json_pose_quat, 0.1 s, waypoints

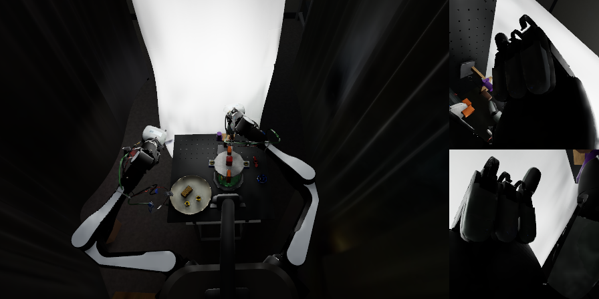R 621 -32 193, 3 48 -88, -100 0 -3, 48, tips 40 107 69, 43 36 79, 23 76 1, 39 72 -12, 53 71 -25. L 489 306 203, 4 -23 -97, 99 -12 7, 94, tips 28 -133 77, 31 -13 89, 15 -76 10, 31 -76 -4, 44 -76 -15. Camera -127 35 1157, 54 -3 -84, -4 -100 1
{"right": {"position": [0.621, -0.032, 0.193], "rotation": [0.186, -0.688, 0.683, 0.162], "gripper": 0.048, "thumb": [0.040, 0.107, 0.069], "index": [0.043, 0.036, 0.079], "middle": [0.023, 0.076, 0.001], "ring": [0.039, 0.072, -0.012], "little": [0.053, 0.071, -0.025]}, "left": {"position": [0.489, 0.306, 0.203], "rotation": [0.100, 0.747, 0.654, -0.061], "gripper": 0.094, "thumb": [0.028, -0.133, 0.077], "index": [0.031, -0.013, 0.089], "middle": [0.015, -0.076, 0.010], "ring": [0.031, -0.076, -0.004], "little": [0.044, -0.076, -0.015]}}

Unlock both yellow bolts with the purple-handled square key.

{"right": {"position": [0.600, 0.009, 0.188], "rotation": [0.100, -0.661, 0.738, 0.087], "gripper": 0.045}, "left": {"position": [0.470, 0.360, 0.216], "rotation": [0.005, 0.705, 0.709, -0.002]}}
